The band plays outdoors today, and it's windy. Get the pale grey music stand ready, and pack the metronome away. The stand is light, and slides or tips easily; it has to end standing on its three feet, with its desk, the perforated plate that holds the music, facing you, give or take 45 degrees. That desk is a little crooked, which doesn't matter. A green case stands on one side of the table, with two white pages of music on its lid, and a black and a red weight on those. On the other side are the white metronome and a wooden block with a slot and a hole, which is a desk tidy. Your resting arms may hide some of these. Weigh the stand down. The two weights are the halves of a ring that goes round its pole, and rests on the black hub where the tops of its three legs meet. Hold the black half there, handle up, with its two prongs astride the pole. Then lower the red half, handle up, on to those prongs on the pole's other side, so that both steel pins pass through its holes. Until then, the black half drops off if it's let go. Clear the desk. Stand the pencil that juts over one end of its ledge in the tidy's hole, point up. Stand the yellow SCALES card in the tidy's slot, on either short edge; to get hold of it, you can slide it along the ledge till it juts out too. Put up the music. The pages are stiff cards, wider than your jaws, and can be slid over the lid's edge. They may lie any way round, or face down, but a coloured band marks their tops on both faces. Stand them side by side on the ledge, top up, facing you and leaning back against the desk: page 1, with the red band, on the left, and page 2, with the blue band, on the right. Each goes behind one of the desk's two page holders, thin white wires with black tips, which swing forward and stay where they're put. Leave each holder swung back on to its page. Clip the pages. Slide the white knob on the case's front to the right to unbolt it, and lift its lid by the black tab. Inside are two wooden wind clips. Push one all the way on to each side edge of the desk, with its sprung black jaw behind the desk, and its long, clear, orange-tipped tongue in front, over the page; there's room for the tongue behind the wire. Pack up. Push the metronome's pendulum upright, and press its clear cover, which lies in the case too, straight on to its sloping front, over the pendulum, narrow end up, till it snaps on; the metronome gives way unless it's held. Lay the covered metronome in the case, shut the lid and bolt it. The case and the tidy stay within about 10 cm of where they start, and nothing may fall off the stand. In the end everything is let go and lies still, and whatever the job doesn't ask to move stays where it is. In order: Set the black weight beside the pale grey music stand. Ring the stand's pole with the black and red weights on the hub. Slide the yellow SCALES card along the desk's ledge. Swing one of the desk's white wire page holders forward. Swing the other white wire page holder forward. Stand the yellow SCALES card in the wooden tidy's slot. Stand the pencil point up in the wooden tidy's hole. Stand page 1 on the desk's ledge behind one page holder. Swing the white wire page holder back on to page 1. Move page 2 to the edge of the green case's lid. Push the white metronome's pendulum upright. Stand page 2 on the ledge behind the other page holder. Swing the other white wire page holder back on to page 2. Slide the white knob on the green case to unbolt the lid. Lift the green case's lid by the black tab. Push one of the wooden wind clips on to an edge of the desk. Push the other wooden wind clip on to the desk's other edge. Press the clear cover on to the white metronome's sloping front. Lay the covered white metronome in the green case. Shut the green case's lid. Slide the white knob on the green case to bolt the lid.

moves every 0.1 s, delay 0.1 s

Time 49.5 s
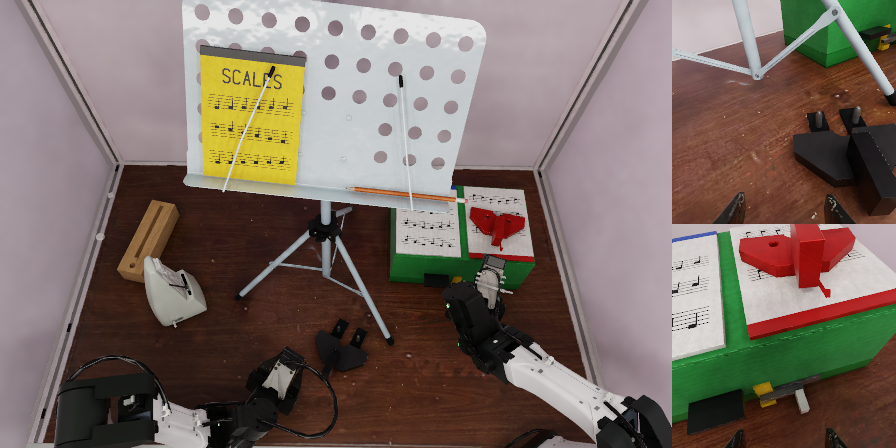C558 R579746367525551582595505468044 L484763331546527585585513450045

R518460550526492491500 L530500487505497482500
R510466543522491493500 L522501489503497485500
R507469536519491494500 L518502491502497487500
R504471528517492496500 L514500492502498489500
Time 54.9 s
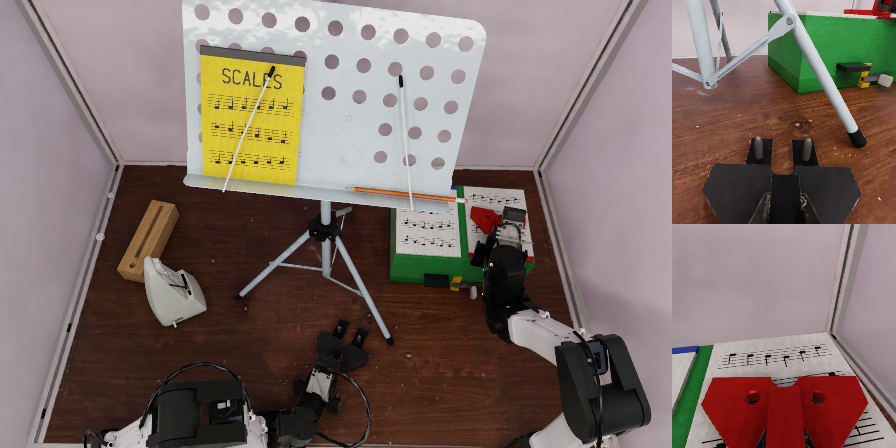C558 R592738398522523595597500477016 L504769334544511589590497456016

R499493506 L500506503500502505485
R499493506 L500506503500502504490
R499493506 L500506504500502504490
R499493505 L500506504500502504490
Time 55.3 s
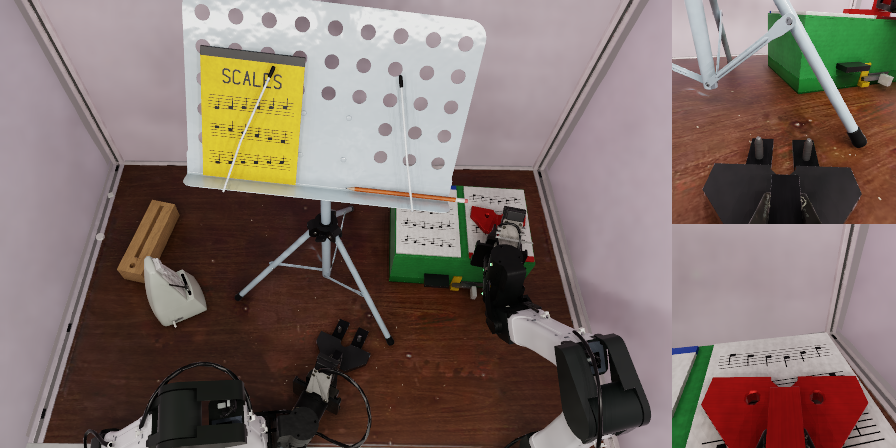C558 R592738398522523595597500477016 L504769334544511589590498456016

R499493504 L500506503500502504490
R499493503 L500506503499502504490
R500493502 L500506504499502504490
R500493502 L500506504499501504490
R500493502 L500506503500502504490
R500493502 L500506504500502504490
R500493502 L500506504499502504490
R500494502 L500506503499502504490
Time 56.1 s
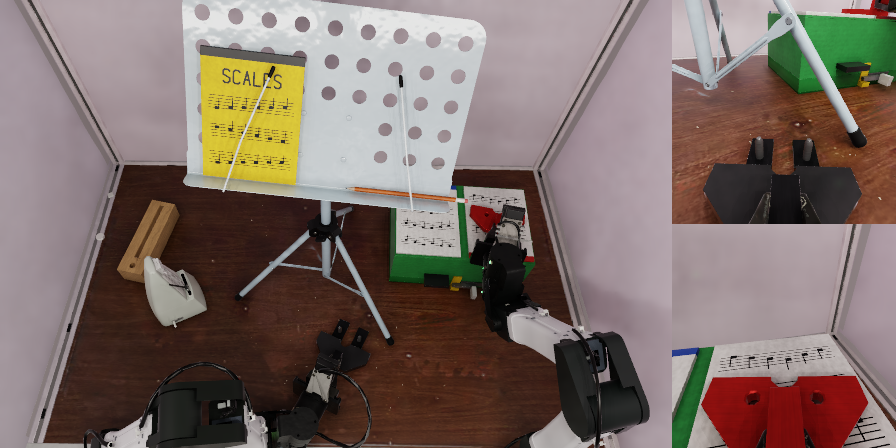C558 R592738399522523595597500478016 L504769334544511589590498456016

R500494502 L500506503499502504490
R500494501 L500506503499502504490
R500494501 L500506504499502504490
R500494501 L500506504499502504490
R500494501 L500506503499502504490
R500494501 L500506503499501504490
R500494501 L500506503499501504490
R500494501 L500506503499501504490
R500494501 L500506503499501504490
R500494501 L500506503499501504490
R500495501 L499506503499502504490
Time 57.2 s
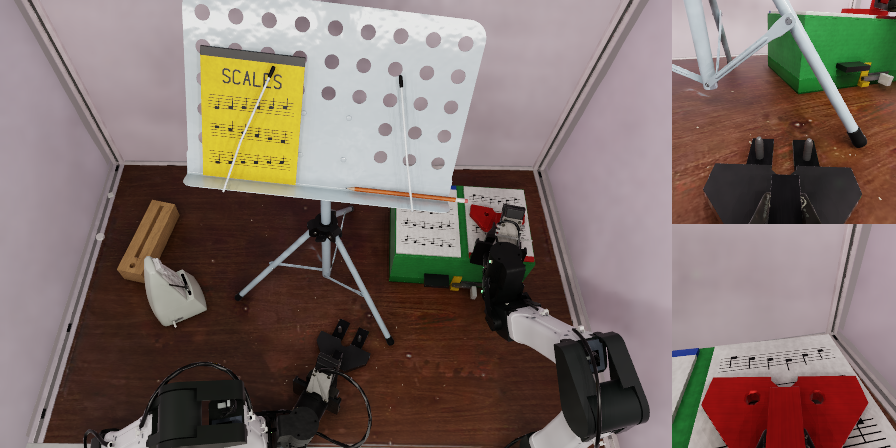C558 R592738399522523595597500478016 L504769334544511589590498456016

R500496501 L499506502499502504490
R500497500 L499506501499501503490
R500497500 L499506500499501503490
R500497500 L498506500499501503490
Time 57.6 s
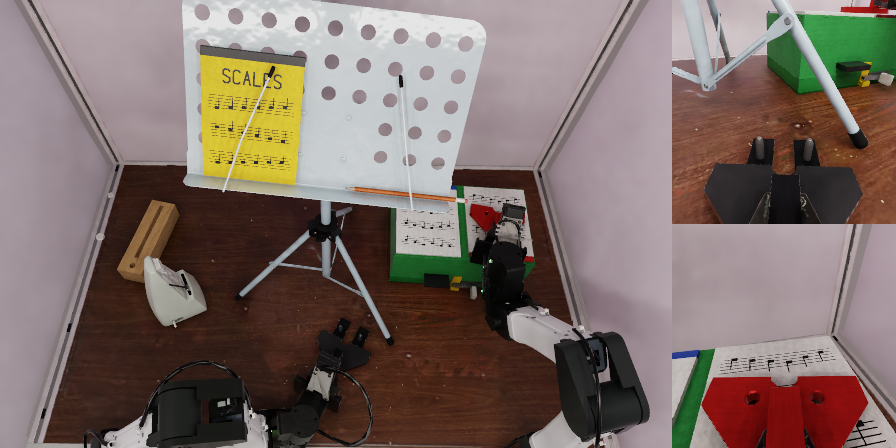C558 R592738399522523595597500478016 L504769335544511589590499456016

R500497500 L498506500499501503490
R500497500 L498506500499501503490
R500497500 L498506500499501503490
R500488500 L498497500499501503490
R500479500 L498488500
R489468503500493499490 L489472498499504502490
R479459504498485498490 L481457497499506499490
R456457507495469495490 L464442495499512497490
R437462508492456492490 L456428496500515492490
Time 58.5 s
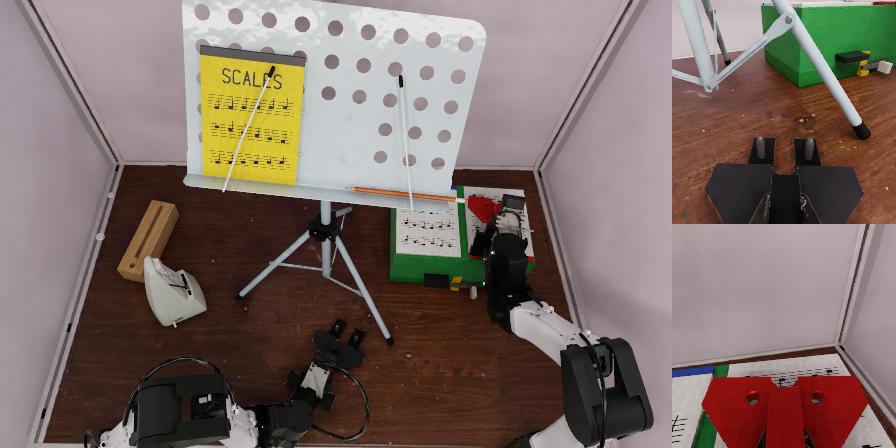C558 R589730401516522596599501484016 L500767334548519586587504451016

R422470504490445490490 L454414503501519491490
R413478498488437489490 L458406509504521491490
R411482486488433491490 L464406516506524496490
R411485478489431493490 L467414518507526502490
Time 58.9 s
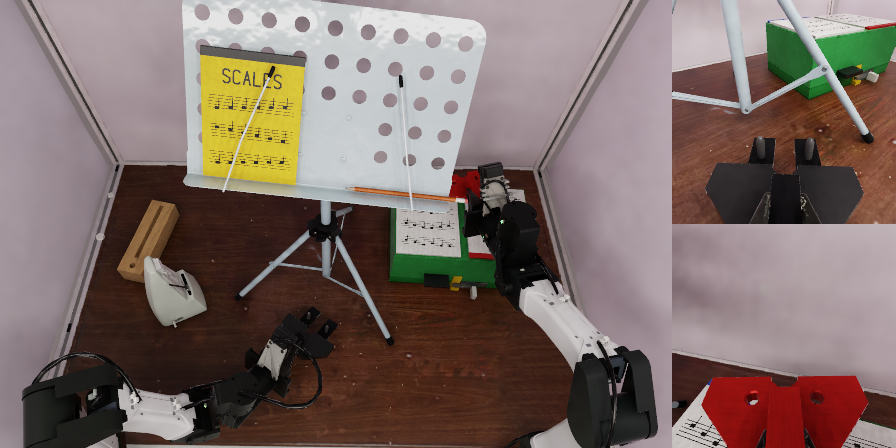C558 R570713406473524593596494529016 L482747338560522577579500439016

R415489465490431496490 L469424518507528506490
R419489455490431498490 L472428517506529508490
R430487448491435500490 L477424518506532503490
R438484445492439502490 L479418518507535499490
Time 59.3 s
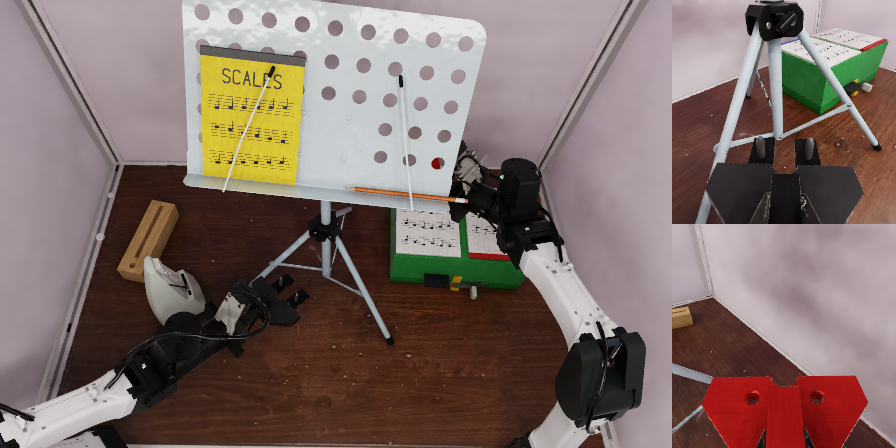C558 R548702404427529562563492577016 L467729350569528566569503427016

R450487444492447504490 L483420524508538493490
R458490445491453505490 L488424530509540489490
R467497446489461505490 L499438533510540488490
R474498450488467505490 L506447532511539488490
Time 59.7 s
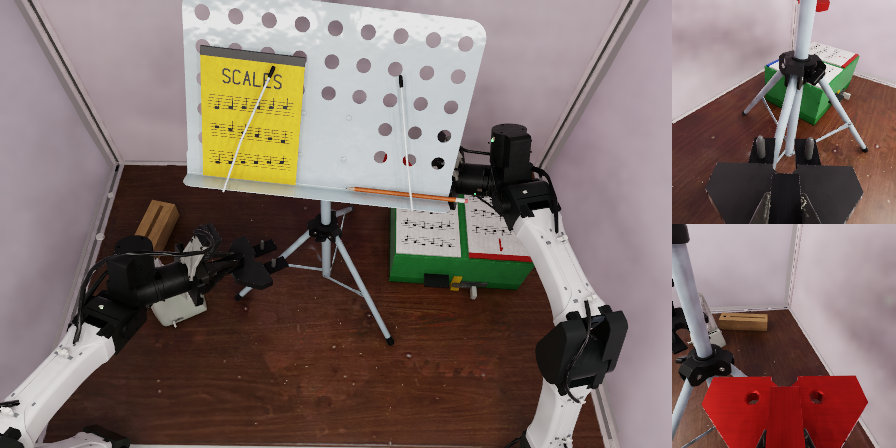C558 R535693397407527527525489596016 L456713366583528547551495414016

R481501455487473505490 L515452524513536489490
R485502461487478505490 L519454518515533489490
R489505467487483504490 L521457510516528491490
R491508471487487504490 L520462507516524492490
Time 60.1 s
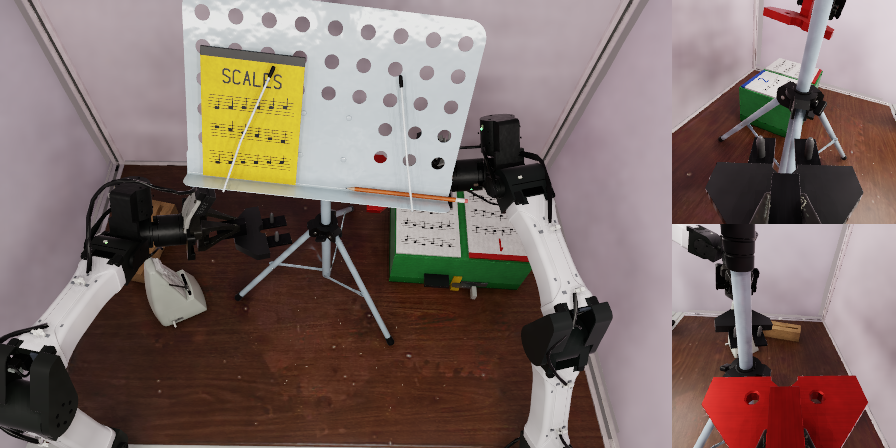C558 R531690391404525509506490599016 L458707379595521522525488404016

R493507475488489503490 L517467503515518493490
R493507477489490504490 L515471500514515494490
R493507478489490503490 L512475495513511495490
R493506479489491504490 L509474493513509496490
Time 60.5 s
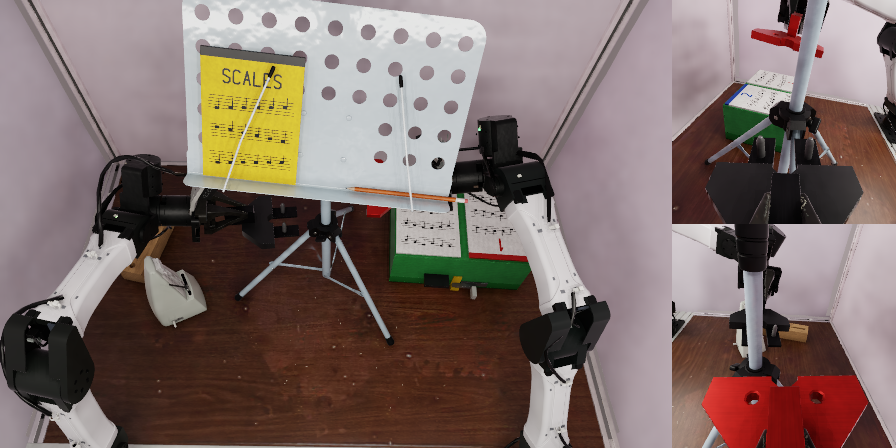C558 R531690390403525506504491599016 L461704384598516510512489401016

R493506479489491503490 L507475492513507496490
R493506480489491504490 L507475492513506496490
R493506480489491504490 L507476493513506496490
R493505480489491504490 L507477494513506496490
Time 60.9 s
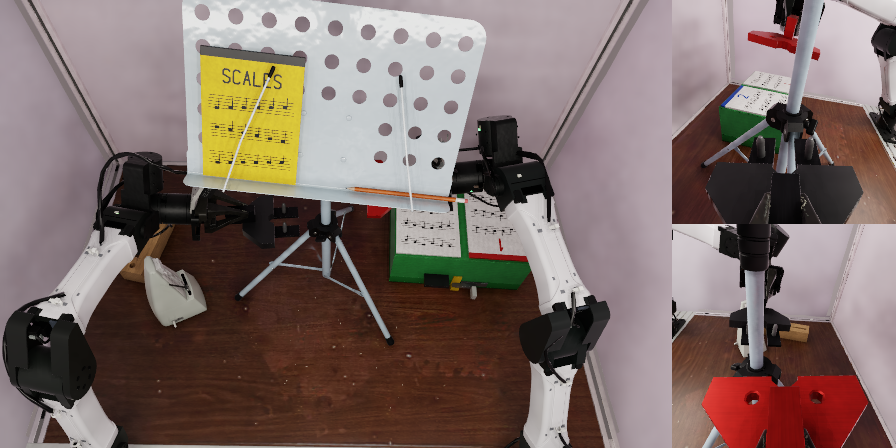C558 R531690390403525506503491600016 L461704383598516509510489401016

R493506480489491504490 L507477494513506496490
R493506480489491504490 L507477494513506496490
R493506480489491504490 L507477494513505496490
R493506480489491504490 L507477494513505497490
R493506480489491503490 L506478495513504497490
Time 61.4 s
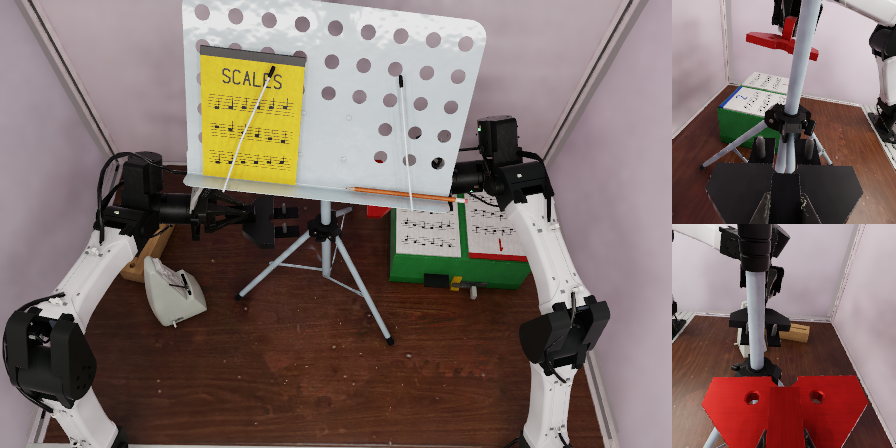C558 R530690389403525505503491600016 L462703383598516508509489401016

R494506482489492503490 L506478496512504497490
R495506485490494502490 L506481495511504497490
R497504489492495502490 L506481495511504497490
R498502490493496503490 L505481496511504497490
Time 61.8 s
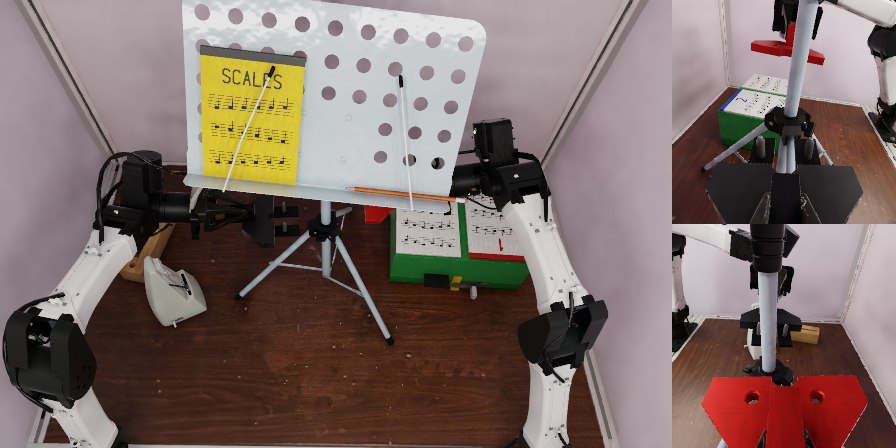C558 R529691387403524501500495600016 L462703383599515508509491401016

R498502490494496503490 L505481496511504497490
R498502491494496503490 L506481496511504497490
R498499490495496502490 L506482496511503497490
R498495490496496503490 L505482496511503497490
